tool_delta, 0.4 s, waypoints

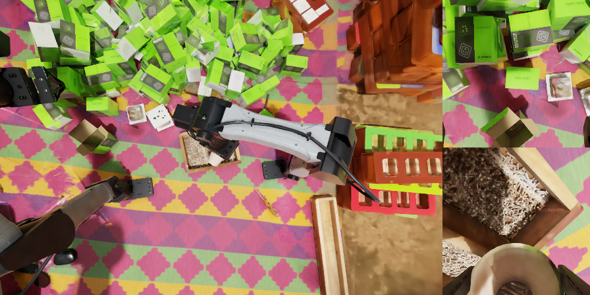R 41 607 49, 13 96 -25, 81 -25 -53, 56. L -384 428 172, -6 90 42, 99 0 14, 98. Camera 720, 7 99 9, 100 -7 0

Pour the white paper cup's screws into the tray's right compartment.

R501503500499500500498
